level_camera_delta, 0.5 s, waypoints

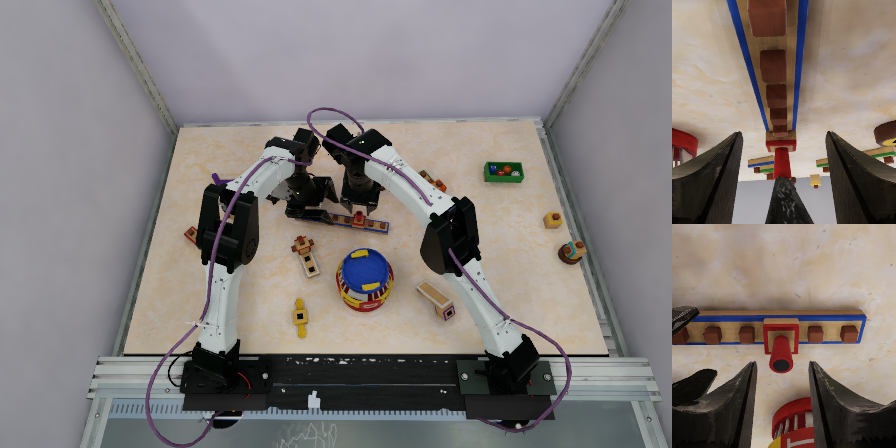R 29 880 552, 6 97 25, 98 -1 -20, 40. L -50 910 565, 26 97 -2, 21 -3 98, 62. Camera 959, -3 87 50, 100 4 0

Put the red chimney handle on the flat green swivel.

R500491498502501502499 L499503497497499501499
